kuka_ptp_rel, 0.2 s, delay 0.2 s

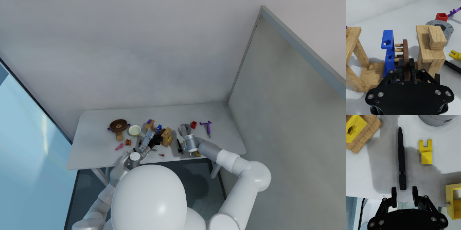R joints 85 39 -100 -88 133 41 -48, 514 -149 46, 32 10 -94, 24 -97 -2, 28. L joints -26 18 37 -86 -28 22 0, 602 12 102, 82 -51 -26, -53 -85 1, 7. Camera -57 -51 1142, 63 -3 -78, -3 -100 1

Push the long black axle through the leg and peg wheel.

R: PTP_REL {A1 -2.50, A2 -0.97, A3 1.83, A4 1.35, A5 -1.92, A6 0.04, A7 -0.84}
R: GRIP(27.4)
L: GRIP(0.0)
